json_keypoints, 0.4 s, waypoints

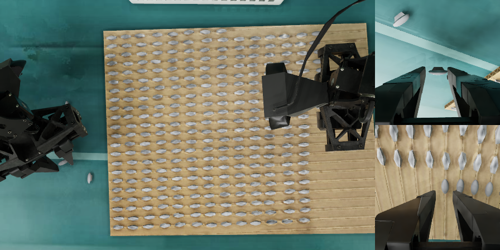R 62 -193 35, -4 -2 -100, 100 6 -4, 12. L -31 243 29, -35 -18 -92, 48 -88 -1, 17. Camera -5 10 686, 5 3 -100, 1 -100 -3
{"right": {"points": [66.4, -190.7, 155.1, 46.1, -194.4, 35.8, 77.5, -192.6, 34.6]}, "left": {"points": [10.8, 264.4, 139.3, -21.6, 226.9, 28.4, -39.7, 259.7, 28.9]}}

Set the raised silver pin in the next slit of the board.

{"right": {"points": [-51.0, -107.3, 193.4, -21.5, -99.7, 76.2, 7.5, -91.6, 88.5]}, "left": {"points": [29.1, 126.5, 168.2, -13.6, 90.6, 60.6, -27.9, 120.8, 61.4]}}
